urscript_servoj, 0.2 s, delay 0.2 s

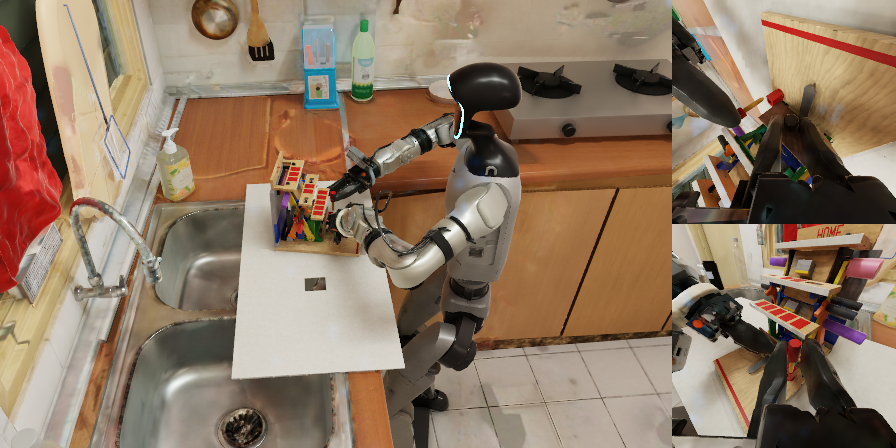R joints -29 -67 46 -19 62 1 5, 326 -59 88, 66 73 -18, 74 -67 -1, 13. L joints -56 52 -66 -13 39 -6 -31, 320 0 49, 48 -61 -64, -2 72 -70, 15. Camera 143 1033 919, 12 -76 -64, -99 -16 0
servoj([-0.5019, -1.1774, 0.8020, -0.3257, 1.0888, 0.0201, 0.0954]) # right
rq_move(211) # right
servoj([-0.9847, 0.9149, -1.1442, -0.2220, 0.6740, -0.1009, -0.5400]) # left
rq_move(202) # left

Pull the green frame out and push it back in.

servoj([-0.5271, -1.1494, 0.8110, -0.3128, 1.0765, 0.0377, 0.0849]) # right
rq_move(255) # right
rq_move(255) # left
